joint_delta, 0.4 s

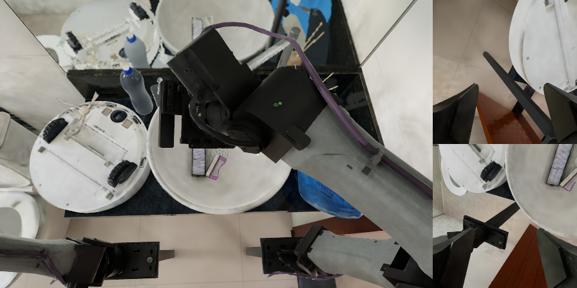R joints 48 81 84 -56 -1 46, 211 43 373, 39 45 -80, 14 -89 -43, 78. L joints 74 122 91 -59 32 39, 170 571 167, 50 -14 -85, 46 -79 41, 85. Camera 20 0 811, 37 -3 -93, -3 -100 2

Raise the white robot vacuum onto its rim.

R405497546343477321506 L551530449497638414501
